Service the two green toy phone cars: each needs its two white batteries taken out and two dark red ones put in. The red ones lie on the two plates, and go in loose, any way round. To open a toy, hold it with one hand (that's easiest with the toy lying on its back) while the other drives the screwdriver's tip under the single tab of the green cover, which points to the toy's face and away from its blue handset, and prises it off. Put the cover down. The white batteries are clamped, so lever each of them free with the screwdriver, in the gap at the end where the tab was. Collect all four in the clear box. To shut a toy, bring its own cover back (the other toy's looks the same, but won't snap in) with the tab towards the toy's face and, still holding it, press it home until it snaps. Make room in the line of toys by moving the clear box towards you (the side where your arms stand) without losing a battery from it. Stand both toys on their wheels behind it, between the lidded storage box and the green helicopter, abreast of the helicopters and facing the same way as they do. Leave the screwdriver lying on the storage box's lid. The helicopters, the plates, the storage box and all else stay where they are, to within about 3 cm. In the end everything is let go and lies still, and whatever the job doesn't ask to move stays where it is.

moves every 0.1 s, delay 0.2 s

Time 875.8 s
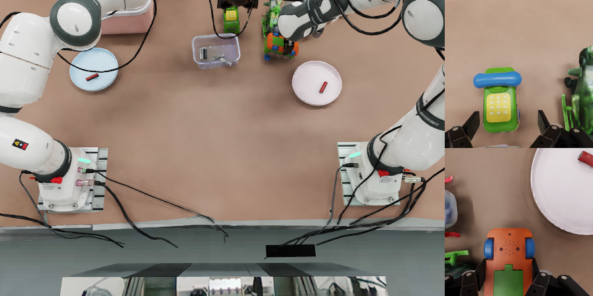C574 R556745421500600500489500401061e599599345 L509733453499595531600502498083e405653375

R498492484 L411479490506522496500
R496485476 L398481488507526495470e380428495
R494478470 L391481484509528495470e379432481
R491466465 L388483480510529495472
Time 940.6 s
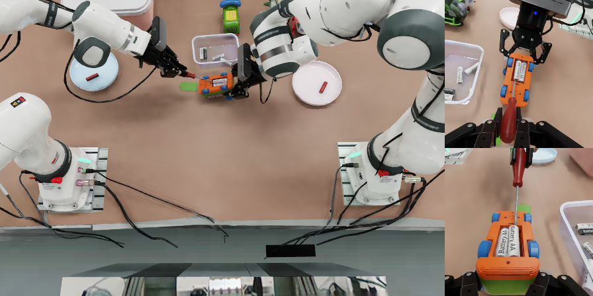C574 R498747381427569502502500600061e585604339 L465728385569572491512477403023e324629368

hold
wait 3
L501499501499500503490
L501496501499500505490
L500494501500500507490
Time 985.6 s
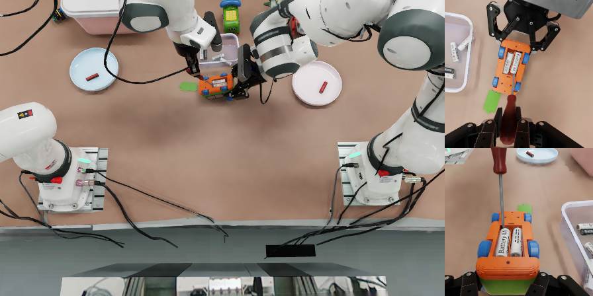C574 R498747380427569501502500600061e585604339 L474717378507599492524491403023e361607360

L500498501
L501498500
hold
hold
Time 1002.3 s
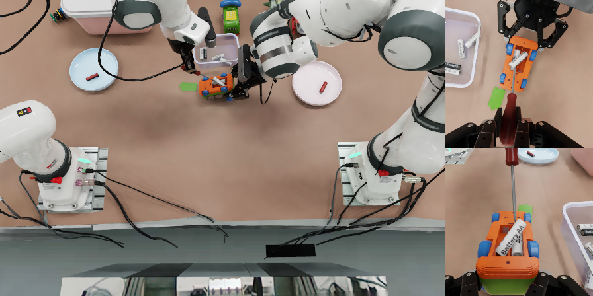C574 R498747380427569501501499600061e585604339 L471716381509599493525491404023e356607361

L498498489
L500499489
L500498490
L500498493
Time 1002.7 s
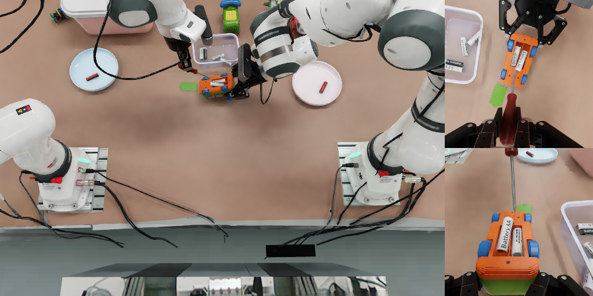C574 R498747381427569502502499600061e585604339 L469714381509599493525491404023e354607360

L500499496
hold
hold
L499500502
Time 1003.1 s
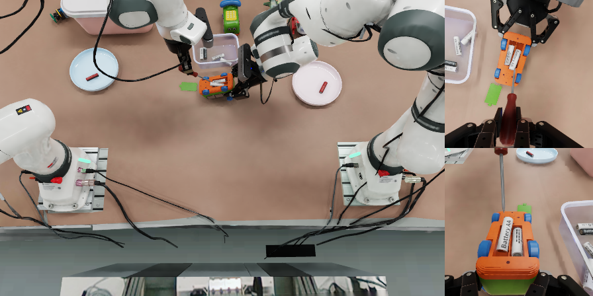C574 R498747381427569502502499600061e585604339 L469714379509599491524489404023e354606359

L499500503
L499500503
L500500502
hold
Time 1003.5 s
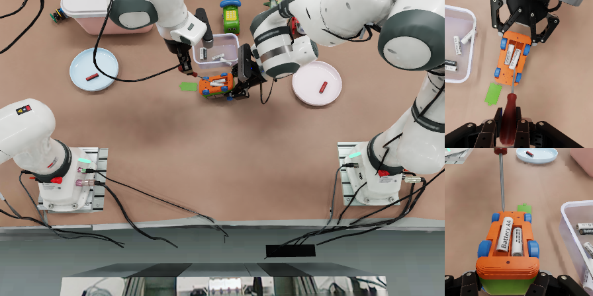C574 R498747381427569502502499600061e585604339 L469714379508599491524490404023e354606359

hold
hold
hold
hold
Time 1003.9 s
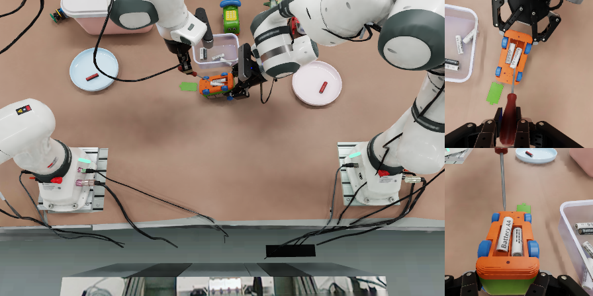C574 R498747381427569502502499600061e585604339 L469714379507599492524491403023e355605358

L495503503498501501490
L489505506497501502490
L488509507497502503490
L489510508496501503490
L496511506497501501490
L502511503
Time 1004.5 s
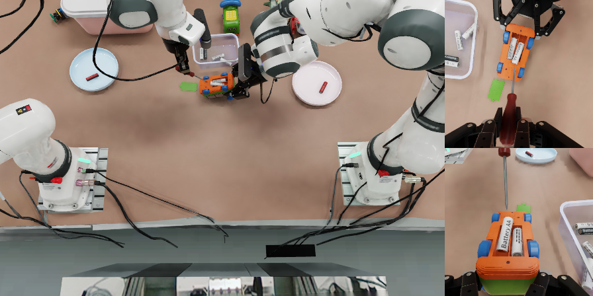C574 R498747381427569502502499600061e585604339 L466716380505599491523490403023e355605358

L508508500
L512506498
L515502499
L515500499
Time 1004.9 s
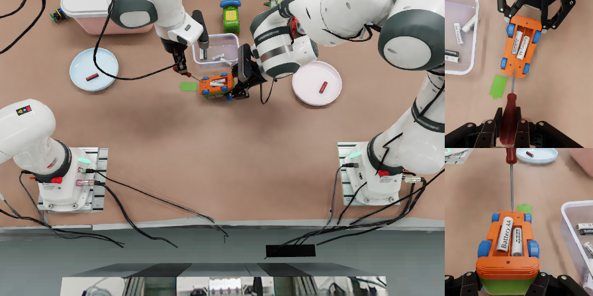C574 R498747381427569502502500600061e585604339 L464719382503599490523489403023e355606359

L514499500
L514499500
L513500500
L513500499
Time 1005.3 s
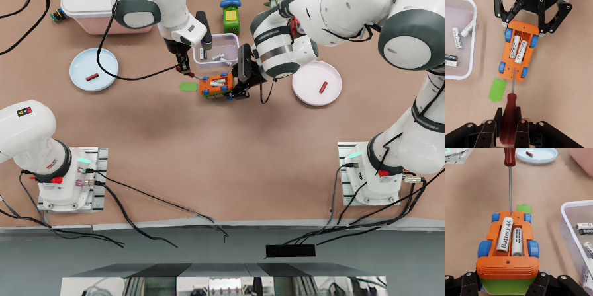C574 R498747381427569502502500600061e585604339 L467719381503599490522489403023e357606360

L513500499
L512500498
L512500498
L511500498497498500490
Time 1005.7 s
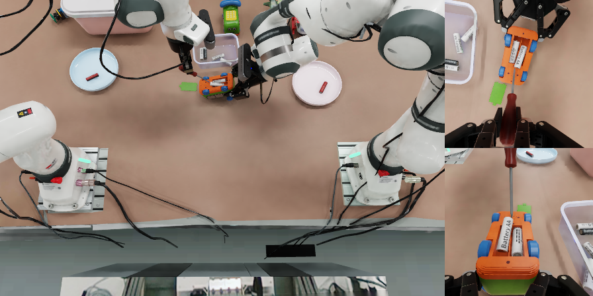C574 R498747381427569502502500600061e585604339 L469718382504599490522490403023e359606360

L510500497497498500490
L509501496497498500490
L509501495497498499490
L508501495497498499490
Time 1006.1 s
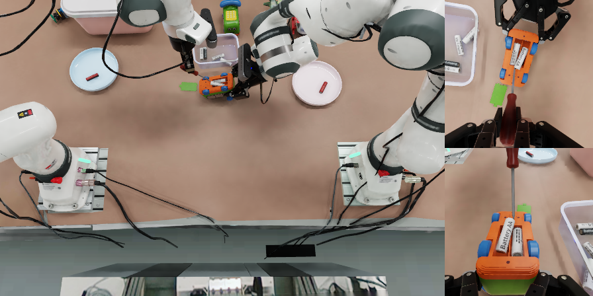C574 R498747381427569502502500600061e585604339 L470718382503600491522490403023e360607360

L508501495497498499490
L508501495497499499490
L507501495497499499490
L505502495497500498490
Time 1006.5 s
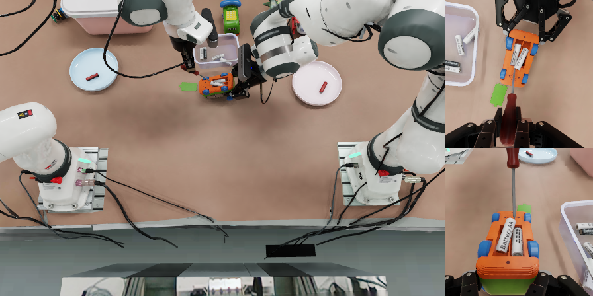C574 R498747381427569502502500600061e585604339 L470717383503600491523490403023e360607361

L503502497
L501502499
hold
L499500502
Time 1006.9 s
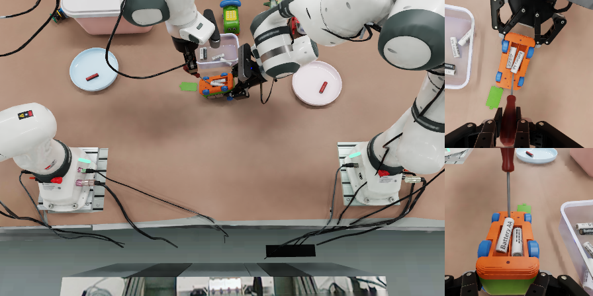C574 R498747381427569502502500600061e585604339 L472718381504599488523487404023e361608362

L498500502
L498500501
L498500501
L498500501
L498500501
L498500501
L498500501
L498501501
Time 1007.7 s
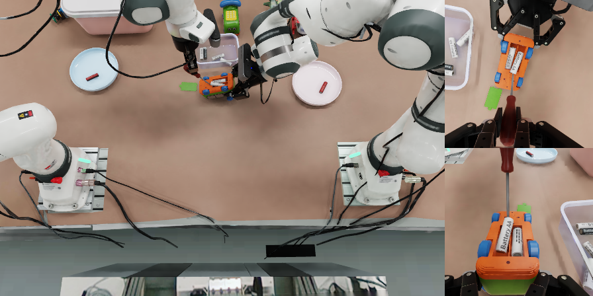C574 R498747381427569502502500600061e585604339 L472718381505599487523486404023e360609363

L498501501
L498501501
L498500502
L498500502
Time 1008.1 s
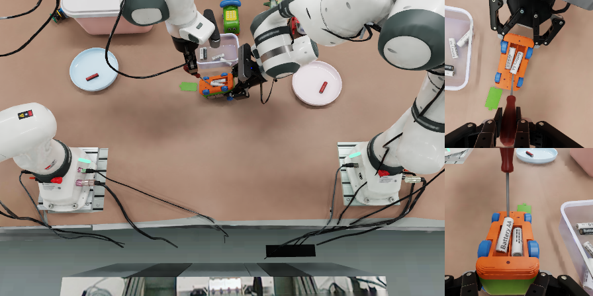C574 R498747381427569502502500600061e585604339 L472718381505599487522487403023e360609363

L499500501
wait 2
L499498501
L499496501
L500495501
L502495501
L503495500
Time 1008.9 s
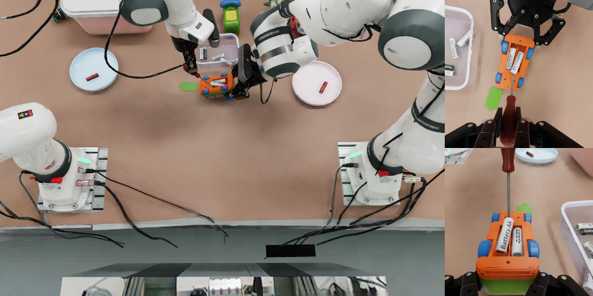C574 R498747381427569501502500600061e585604339 L472718381505599488523487403023e360609363

L505495500
L506494500
L508494500
L509494500
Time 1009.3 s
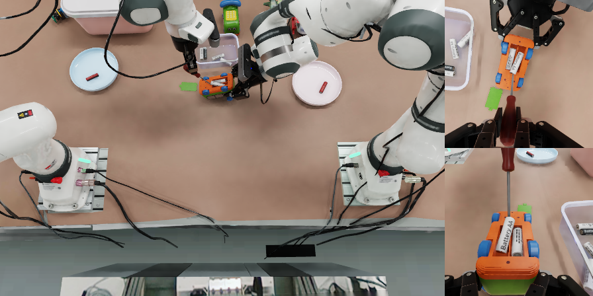C574 R498747381427569501501500600061e585604339 L472717381505599488522487403023e360609363

L510494501
L508494502
L506495503
L504496504
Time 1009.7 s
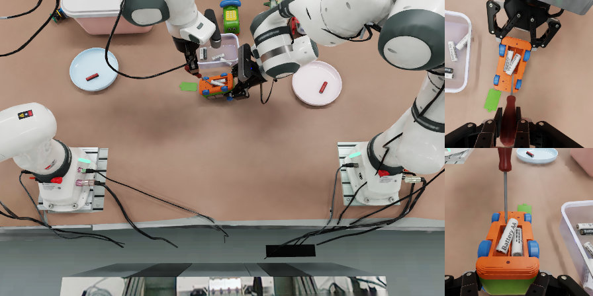C574 R498747381427569501501500600061e585604339 L474717380506599488521487403023e360609363

L503497504
L503497504
L503497503
L501498501500498503490
hold
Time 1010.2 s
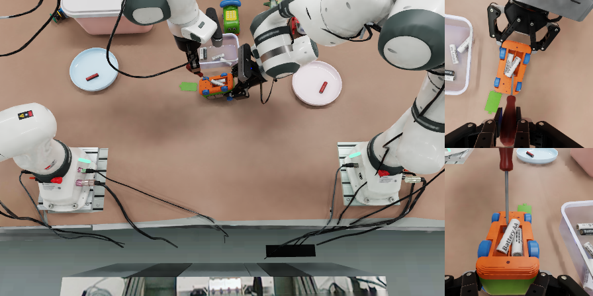C574 R498747381427569501502500600061e585604339 L475716381506599488521487403023e361609363

hold
L498500500
L497500500
L497500500
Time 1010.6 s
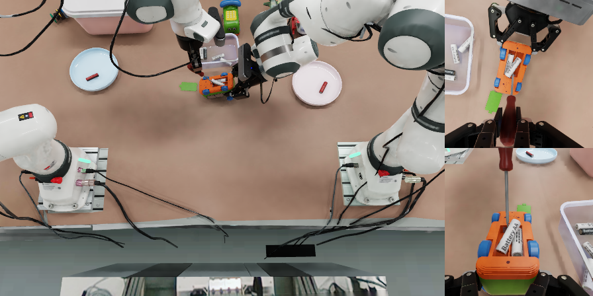C574 R498747381427569502502500600061e585604339 L476716381504599488523488403023e362609364

L498500500
hold
hold
hold
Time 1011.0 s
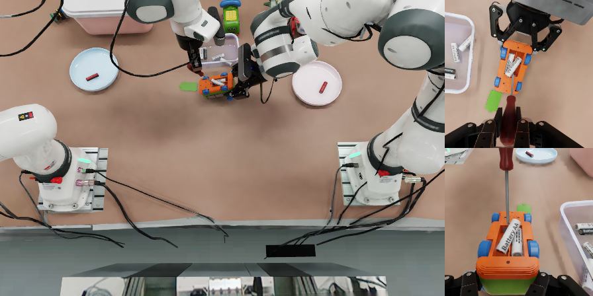C574 R498747381427569502502499600061e585604339 L475715381504599488524488404023e363609363

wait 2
L495494498
L491488497
L484485496500501496490
L479486496500501493490
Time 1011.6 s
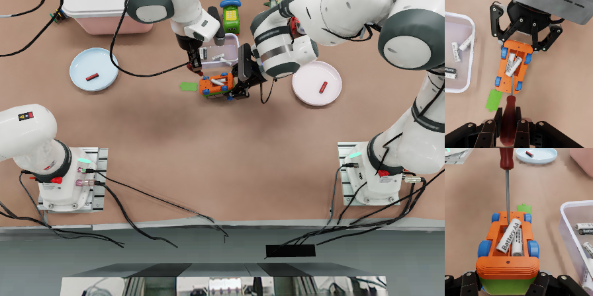C574 R498747381427569502502500600061e585604339 L475715381504599488524488404023e362608362

R501501500500500500528 L471495497500501485490
R501501500500500500528 L468504498500501478490
R501501500500500500528e496500493 L461512498500501468490
R501501500500500500521e495500493 L456514497501501460490
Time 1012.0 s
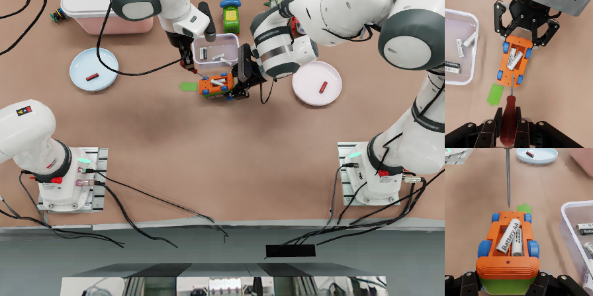C574 R498747381427569501502500600064e585604339 L469712381509599489524487404023e353607359

R501501500500500500509 L459509491499502456490
R501501499 L467499485498503453490
R500494500499500495500 L481489482497503455490
R499486501499500490500 L492483483498503459490
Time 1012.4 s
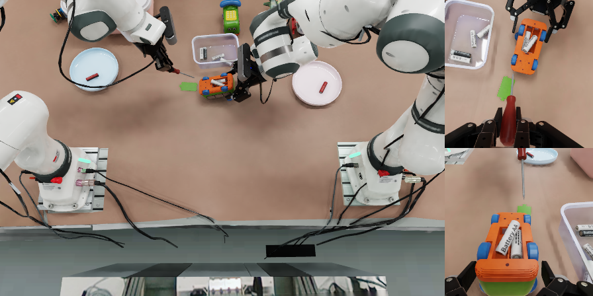C574 R498747381427569502501499600089e584604337 L451722386534594494522486403023e329610352

R496476503500501485500 L504478485499503466490
R490464503502501482500 L511475488501503473490
R487460501502501481500 L517473492502502480490
R488462500503501483500 L519473494503502485490
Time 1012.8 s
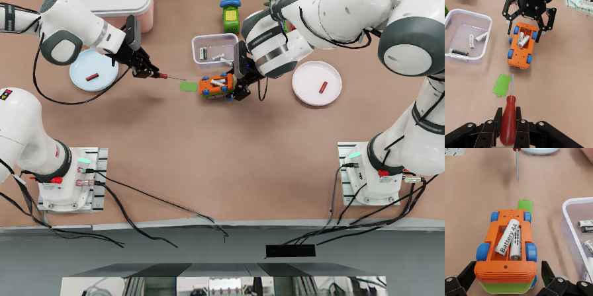C574 R498746381436576499500501600089e584603335 L440726383560579491516477404023e306625347

R493472500503501488500 L519474495504502489490
R498478500502501488500 L518476496504502491490
R503481501502501487500 L517477496504501491490
R503481502501502481500 L517477496504501491490e489521500
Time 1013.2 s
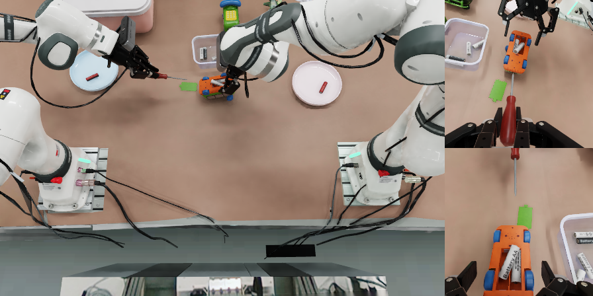C574 R493736381450586500499500600089e587600331 L441725382566575490514475404023e301632346

R500480499500502477500 L515480495502501492490e488521500
R496478498500502470500 L511484496500500494490
R489476501500502464500 L507489498499500496490
R484476505501502464500 L502495500
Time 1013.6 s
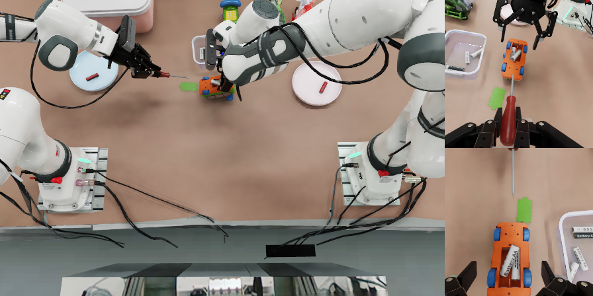C574 R493733380469595500499499600089e587599327 L444721382569572491511478403023e300634346

R478480510502501465500 L498500501
R477491513503500469460 L496503501
R477499514503500473460 L495505500
R479504514503499480460 L496505500
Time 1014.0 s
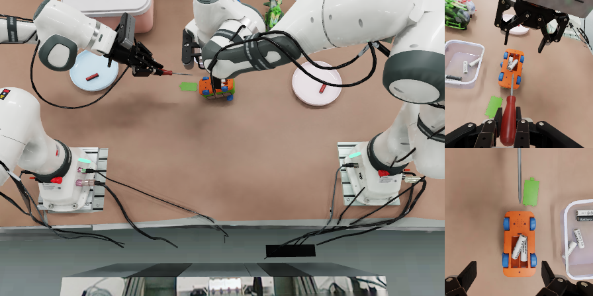C574 R493723378506600499501501600088e581603324 L446718381573568491510477403023e298638346

R483504512502499485460 L498503500e499502500
R487502510502499491475 L499502500e499503500
R491499508501499496482
R493497506501499499493
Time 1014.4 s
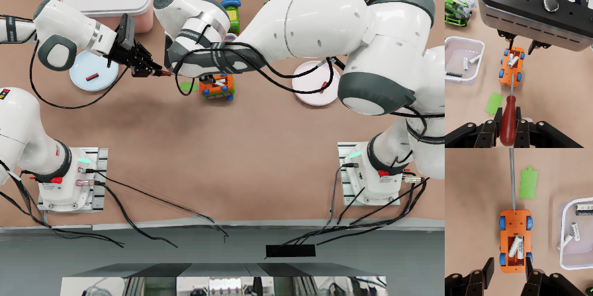C574 R489723379527596500501499600042e568613324 L445719381571570491510477403023e297638346

R495496504 L500500502
R496497503 L500500502
R497498502 L501500502
R498500502 L501499502
